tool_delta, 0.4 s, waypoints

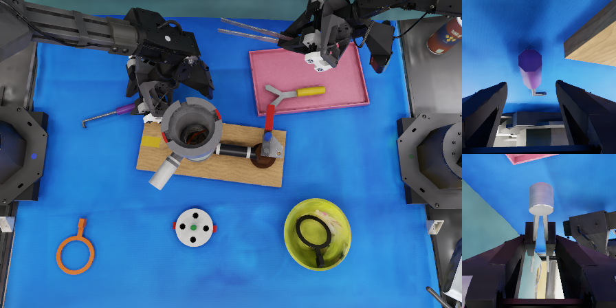R 128 522 333, -61 78 14, -22 0 -98, 21. L -190 637 246, -63 76 -18, 27 0 -96, 37. Camera 668, 3 98 21, 100 -3 0

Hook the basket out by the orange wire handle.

R499500500500501498497 L504500511499500500500
